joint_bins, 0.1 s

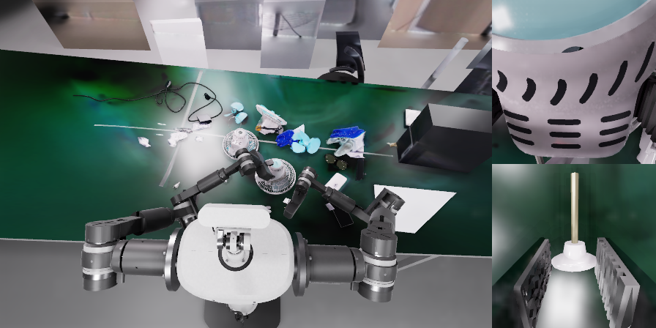R joints -53 61 32 -110 47 103 8, 347 -247 38, 1 0 -100, 83 -57 1, 28. L joints -120 -113 149 -81 -14 85 -2, 513 -121 156, 22 -46 -86, -91 -42 -1, 76. Camera -164 -32 1336, 52 2 -86, 4 -100 0

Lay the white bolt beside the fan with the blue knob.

128 128 128 128 128 128 128 0 125 132 133 128 123 124 123 118
